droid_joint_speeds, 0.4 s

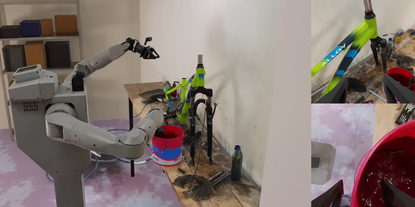R joints -89 -44 92 109 -44 -43 47, 516 23 163, -1 51 -86, 99 14 7, 54. L joints 123 80 -89 -105 102 50 8, 590 332 589, 77 -54 -34, -57 -82 1, 50. Torso joints -240. Base. Camera 206 -1832 1067, 16 93 -34, 98 -17 0

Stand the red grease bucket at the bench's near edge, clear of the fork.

[-0.10, 0.00, -0.05, 0.00, -0.03, -0.08, 0.12, 0.39, 0.00, 0.00, 0.00, 0.00, 0.00, 0.00, 0.00, 0.44, 0.000, 0.000, 0.000, 0.000]
